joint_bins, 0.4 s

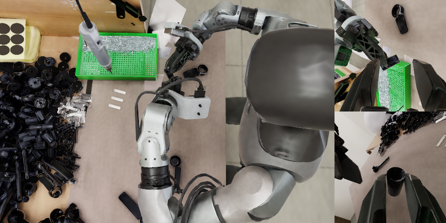R joints -14 -40 -1 0 60 42 61, 242 -102 111, 36 93 -8, 58 -28 -76, 18. L joints -67 46 -51 -21 9 -14 -65, 207 -50 147, -5 -67 -74, -13 74 -66, 38. Camera 167 162 756, 7 -23 -97, -95 -30 0

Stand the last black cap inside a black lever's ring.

117 113 124 144 158 177 119 0 111 115 119 142 160 88 138 121
